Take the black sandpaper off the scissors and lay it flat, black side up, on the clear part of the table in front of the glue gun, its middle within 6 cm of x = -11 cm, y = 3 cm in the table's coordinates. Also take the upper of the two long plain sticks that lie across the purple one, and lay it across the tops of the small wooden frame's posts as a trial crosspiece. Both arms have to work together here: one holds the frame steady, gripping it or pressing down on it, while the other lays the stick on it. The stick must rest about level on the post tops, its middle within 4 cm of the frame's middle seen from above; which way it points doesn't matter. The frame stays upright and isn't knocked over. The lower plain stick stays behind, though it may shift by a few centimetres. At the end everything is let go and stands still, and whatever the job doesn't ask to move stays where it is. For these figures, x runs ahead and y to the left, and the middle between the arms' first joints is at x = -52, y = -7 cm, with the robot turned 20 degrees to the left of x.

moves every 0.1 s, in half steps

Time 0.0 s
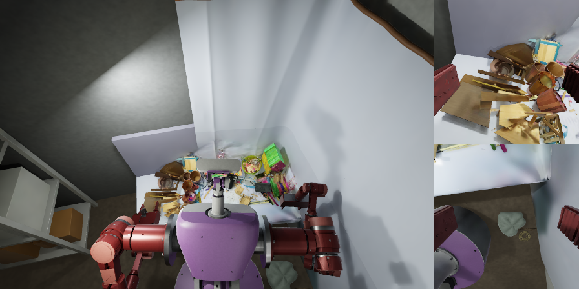C556 R605837365500600500600500496092e611808288 L393836374502535594596472508092e405770221

R496504507500506500500 L505502504497502501500
R495508515500512500500 L510496509
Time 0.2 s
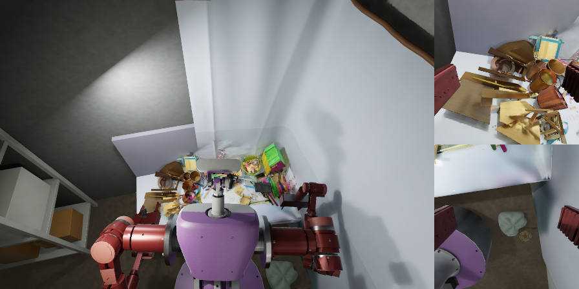C556 R604837366499600500600501493092e610808289 L394837374502537593596473509092e405770221

R486518531501526503500 L520500517496506507500
R480528544503536505500 L528504523493510510500
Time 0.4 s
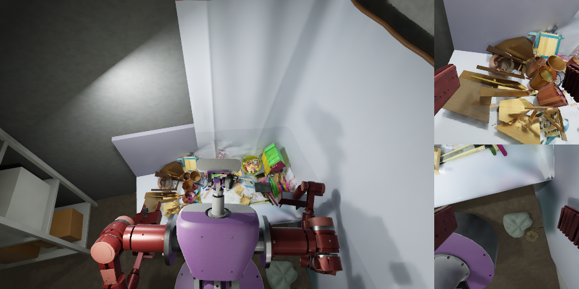C556 R603839368499600500599501485092e608809290 L395838375503539592597475508092e405770222

R469536559502546507500e450508533 L542506532488514513500
R462542570501556509500e439506540 L551510537485518516500
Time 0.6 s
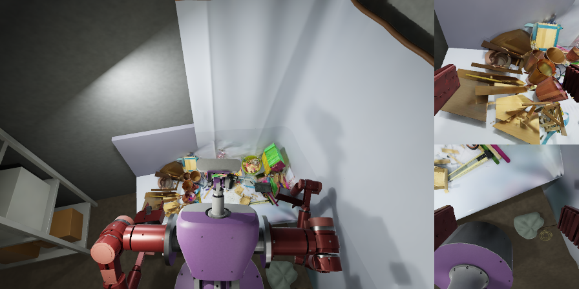C556 R598844376495600502593505464092e600810294 L401840378506546589598481503092e404774225

R460544574501558509500 L564512545482520517500
R460544574502558507500 L571516549479522521500
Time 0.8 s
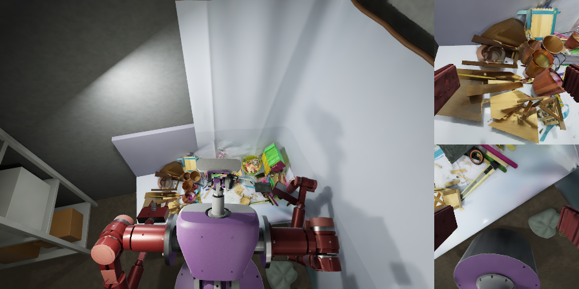C556 R595847382493600503586508449092e595810297 L406842381509551585599486498092e403778228

R458544573502558507500 L574514552478524523500
R458544573501558509500 L573514554478524523500e454572588
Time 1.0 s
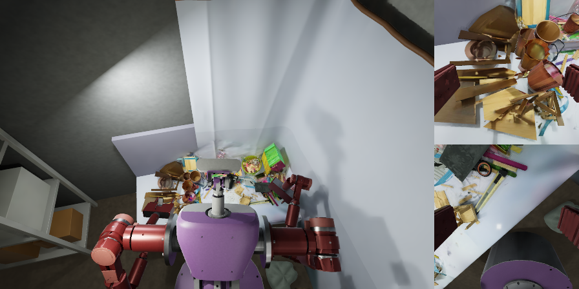C556 R589853391490599506568511428092e585809302 L416845387512562578599495489092e399787238

R460544574503558509500 L575514555479524521500e457574604
R462544574504558508500 L573514554478526523500
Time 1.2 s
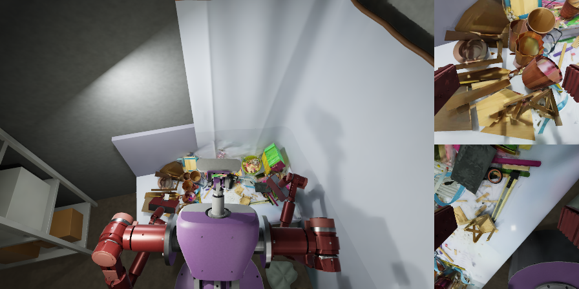C556 R586857397489599509555513417092e579809305 L421847391513568573598501482092e396793246

R460544574502558507500 L575516555478526523500
R460544574501558509500 L575514557479524521500
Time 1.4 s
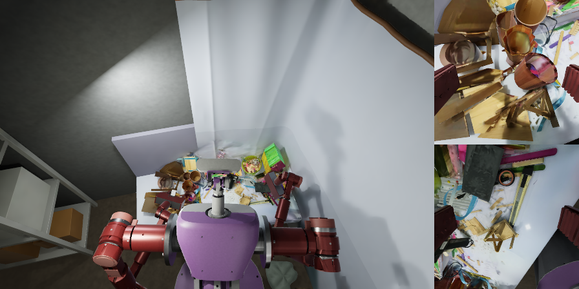C556 R580863406488598512529516406092e571806309 L431851397513577563595508471092e396802262

R462544574501558509500 L575514555479524521500
R462544574502558507500e483488535 L575514555479524521500
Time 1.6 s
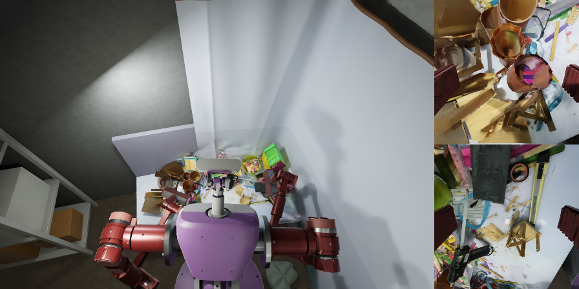C556 R575868414487598515507516402092e567805313 L438853402511583554592512462092e398806276

R469560566503546505500e504494528 L567512548482522517500
R482576557503534505500 L560508544483520516500
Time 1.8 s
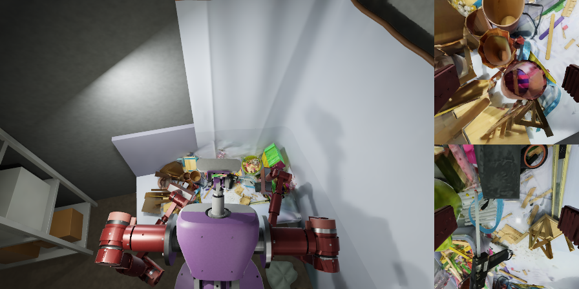C556 R571875420487597518492517402092e567804316 L445855406510588547588515454092e402809289

R496584539501520503500 L548508536486516512500
R504586526500506500500 L539504531491512510500
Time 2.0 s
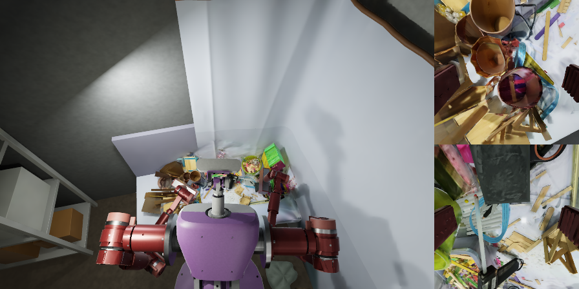C556 R570884424487597519486517402092e567803319 L450856410508590542585516449092e405810298

R508564515e535504515 L525502520494508506500
R511540512e533506508 L517500514497506503500
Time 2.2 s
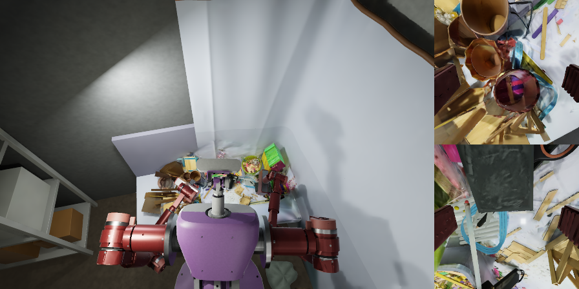C556 R570890425487597519486517402092e570804320 L452857411507592540583517447092e407810302

R510518507 L508496509e487500521
R510504503 L503496503e484500512
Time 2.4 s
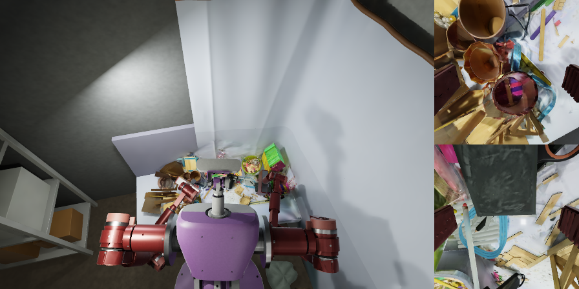C556 R570892425487597518486517402092e571804321 L453857411507592539583517446092e407809303

R510500503
R508500502
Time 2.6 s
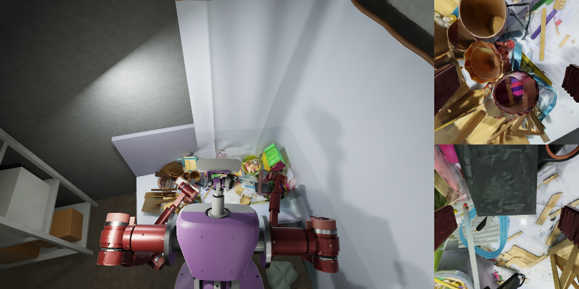C556 R570892425487597519486517402092e571804321 L453857411507592539582517446092e406809303

R510500503
R506500502
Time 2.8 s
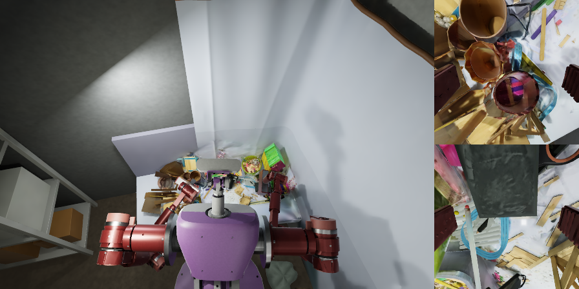C556 R571892425488597519486517402092e572804321 L453857411507592539582517446092e406809303

hold
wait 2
R501508504501502504500
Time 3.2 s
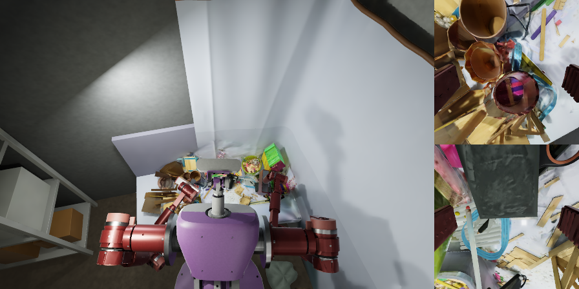C556 R571892426487597519485517403092e572804321 L453857411507592539582517446092e406809303

R503518509501502509500
R504520508501500509500
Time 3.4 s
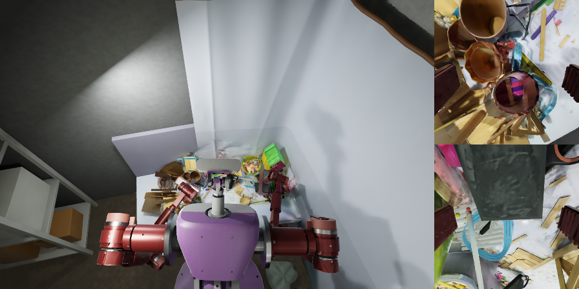C556 R571894427484597520484517403092e573804322 L453857411507592539582517446092e406809304

R502516507501500509500
R501510503
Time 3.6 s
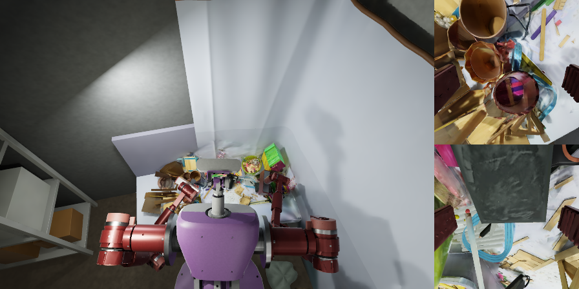C556 R571895427481596520484517403092e574804323 L453857411507592539582517446092e406809304

hold
hold
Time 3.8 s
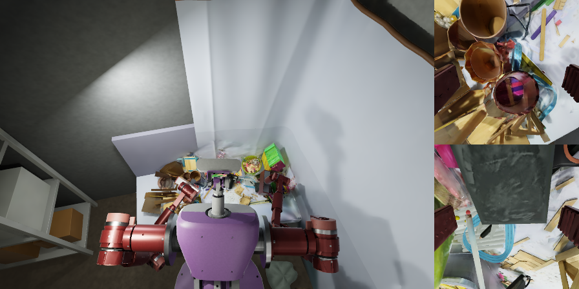C556 R572895427481596520484517403092e575804323 L453857411507592539582517446092e406809304

hold
R497514501496502501500
R499530502491504501500
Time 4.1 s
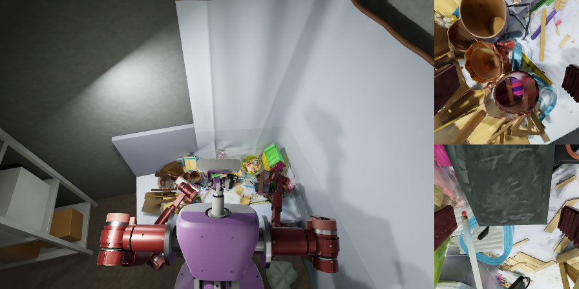C556 R571897427481596519483516403092e575803324 L453857411507592539582517446092e406809304

R501532504493502502500
R503528505
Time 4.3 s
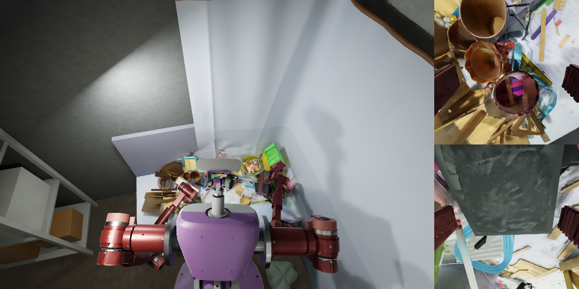C556 R571901428480597516482513402092e576802327 L453857411507592539582517446092e406809304

R501516504
R501504503
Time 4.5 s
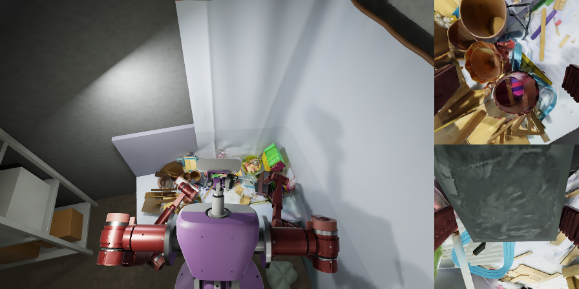C556 R571902428480597516482513402092e577802328 L453857411507592539582517446092e406809304

hold
hold
hold
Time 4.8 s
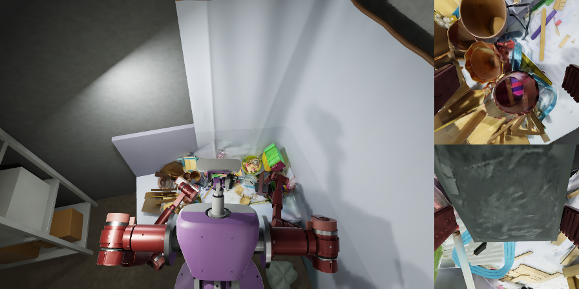C556 R571902428480597516482513402092e577802329 L453857411507592539582517446092e406809304

R500500500500500500482
R500500500500500500482
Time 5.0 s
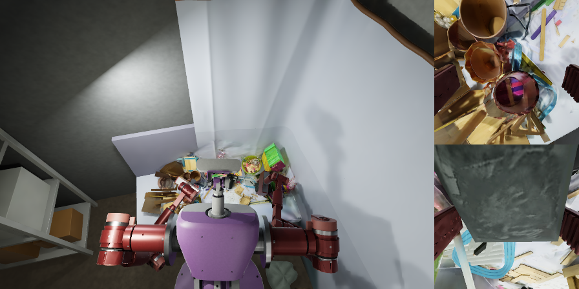C556 R571902428480597516482513402082e577802329 L453857411507592539582517446092e406809304

R500500500500500500492
R500500500500500500493
R500500500500500500493
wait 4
R499490497
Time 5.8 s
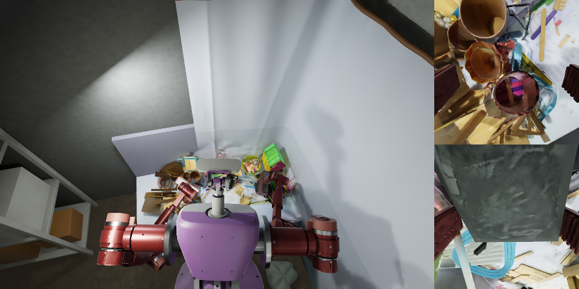C556 R571902428480597516482513402082e577802328 L453857411507592539582517446092e406809304

R499482497
R498464499
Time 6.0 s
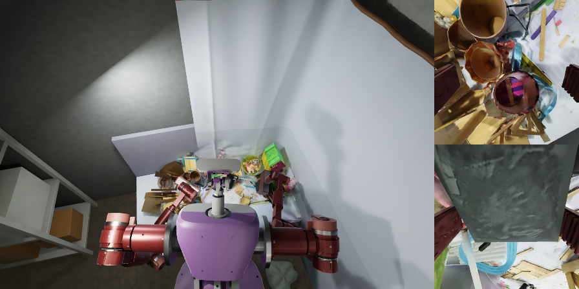C556 R572899428480597516482513403082e577802328 L453857411507592539582517446092e406809304

R497450497
R496460499
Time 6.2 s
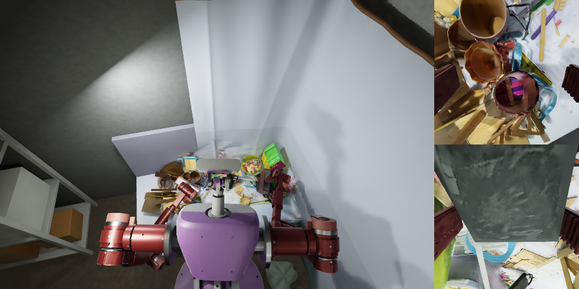C556 R572895428480597517482513403082e576803327 L453857411507592539582517446092e406809304

R497474497
R499488497
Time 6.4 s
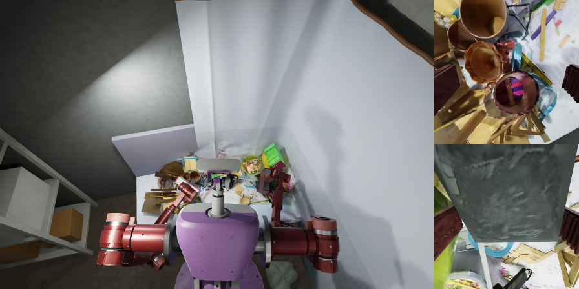C556 R572892428480597516482513402082e575803326 L453857411507592539582517446092e406809304

hold
hold
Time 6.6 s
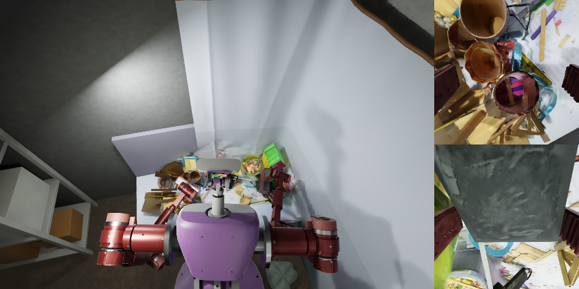C556 R572891428480597517482513403082e575803326 L453857411507592539582517446092e406809304

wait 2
R498488499
R495476496
